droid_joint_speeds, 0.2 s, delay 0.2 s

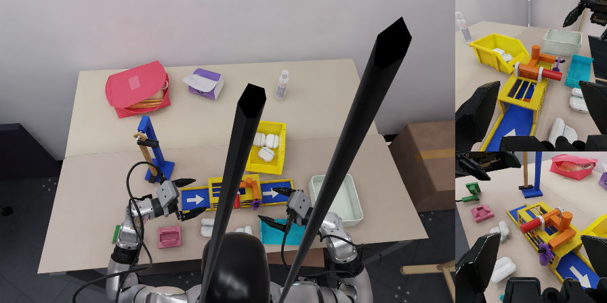R joints -9 -53 -20 -35 50 42 44, 257 -112 173, 50 80 -33, 85 -52 2, 82. L joints -28 47 5 -17 -39 38 -57, 292 81 171, 35 -92 -18, -93 -36 1, 82. Camera -49 21 1004, 49 -3 -87, -5 -100 1

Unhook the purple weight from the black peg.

[0.80, 0.35, -0.40, -0.89, 0.13, 0.28, -0.67, 0.00, -0.20, 0.41, 0.07, -0.21, 0.03, 0.31, 0.11, 0.00]
